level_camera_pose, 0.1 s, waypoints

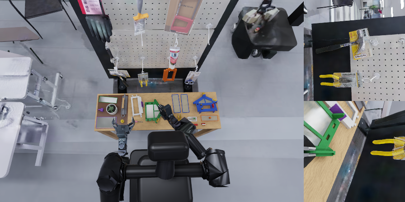R 64 1236 365, -46 51 72, 84 0 54, 5. L -190 1073 257, -3 8 100, 100 4 3, 107. Camera 1354, 0 95 32, 100 0 0
R516809341454551572584500554005 L453768314497508600600504503107

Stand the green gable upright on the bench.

R516796342454550574585499553000
